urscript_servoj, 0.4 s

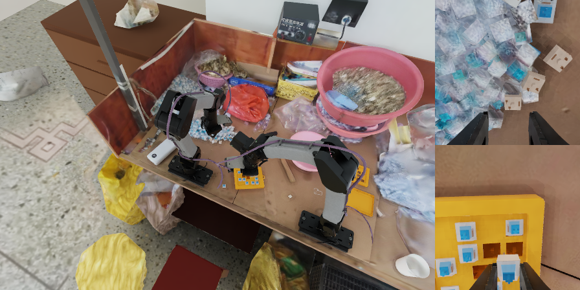R joints 77 111 75 -45 0 -42, 89 76 54, 5 16 -99, 88 47 11, 14. L joints -1 78 41 -51 1 38, 204 291 55, 2 -2 -100, -64 -77 0, 24. Camera -353 0 928, 49 23 -84, 43 -90 0
servoj([1.3383, 1.9320, 1.3054, -0.7815, 0.0053, -0.7249]) # right
rq_move(216) # right
servoj([-0.0254, 1.3677, 0.7117, -0.8885, 0.0228, 0.6659]) # left
rq_move(186) # left

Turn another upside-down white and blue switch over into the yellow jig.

servoj([1.3531, 1.9452, 1.2980, -0.8092, 0.0254, -0.7218]) # right
rq_move(231) # right
servoj([-0.0311, 1.3795, 0.6808, -0.8731, -0.0028, 0.6700]) # left
rq_move(188) # left
